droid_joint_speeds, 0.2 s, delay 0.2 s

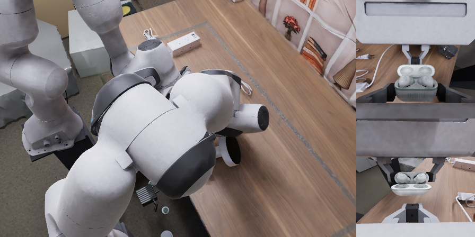R joints -4 25 21 -128 47 128 -95, 441 -6 99, -35 62 -71, 87 50 0, 0. L joints 40 19 -65 -156 -23 185 107, 411 43 118, 22 -37 -90, -86 -50 0, 60. Camera 140 -449 1004, 23 46 -86, 89 -46 0

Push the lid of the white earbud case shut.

[0.00, -0.07, 0.03, -0.02, 0.01, -0.02, 0.04, 1.00, -0.02, -0.01, 0.03, 0.01, 0.00, -0.05, 0.01, 0.30]
